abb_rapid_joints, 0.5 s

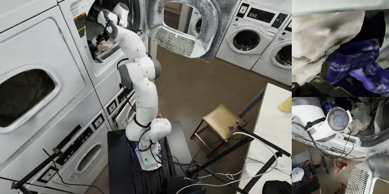R joints -2 21 12 -79 31 115 -47, 716 215 1521, 19 56 -81, -73 63 26, 88. Camera -351 84 2283, 56 -11 -82, -19 -98 0
MoveAbsJ [-1.8,21.2,11.6,-78.8,31.0,114.8,-46.8], vmax, fine, tool0;
g_MoveTo 87.8;

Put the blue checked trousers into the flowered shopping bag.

MoveAbsJ [3.2,33.1,12.5,-63.6,26.2,110.3,-41.7], vmax, fine, tool0;
